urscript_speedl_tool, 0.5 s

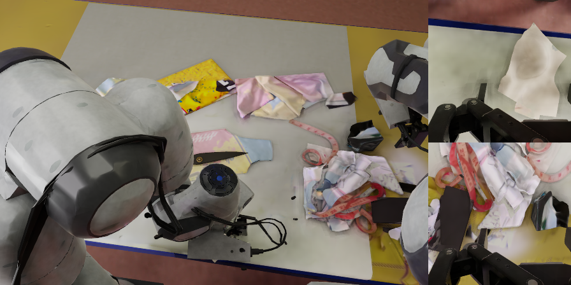R 414 749 478, 0 100 0, -18 0 98, 88. L 6 964 290, 0 100 0, -100 0 5, 88. Camera 968, 0 86 51, 100 0 0

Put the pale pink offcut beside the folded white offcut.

speedl(in_tool([0.000, 0.000, 0.000, 0.00, 0.00, 0.00]), a=5) # right
rq_move(1) # right
speedl(in_tool([0.001, 0.002, -0.007, 0.00, 0.00, 0.00]), a=5) # left
rq_move(160) # left
